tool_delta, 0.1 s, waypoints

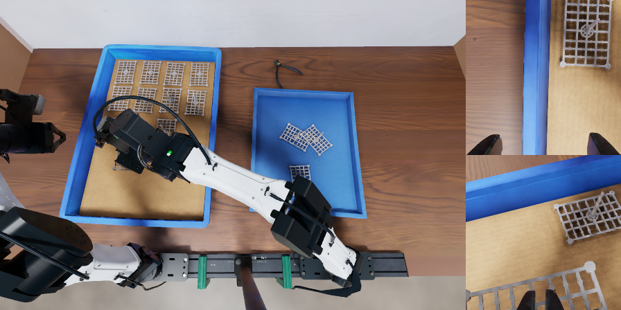R -280 592 230, -75 60 27, 35 2 94, 3. L -446 568 250, 2 90 43, 100 -2 -2, 43. Camera 794, 0 94 34, 100 0 0

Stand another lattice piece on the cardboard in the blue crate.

R498492538502498496497 L500500500501499500501
